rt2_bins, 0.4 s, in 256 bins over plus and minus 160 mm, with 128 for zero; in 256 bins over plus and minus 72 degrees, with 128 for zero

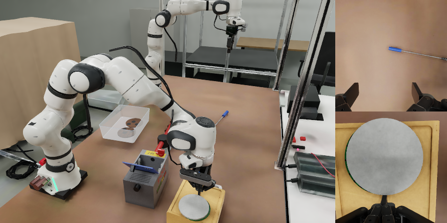R 632 -429 94, 0 -1 -100, -100 5 0, 0. L 584 517 483, 1 0 -100, -2 -100 -1, 90. Camera 767 -1175 890, -31 83 -47, 94 35 0

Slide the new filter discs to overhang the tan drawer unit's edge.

0 127 118 128 128 128 128 255 128 128 128 128 128 128 0
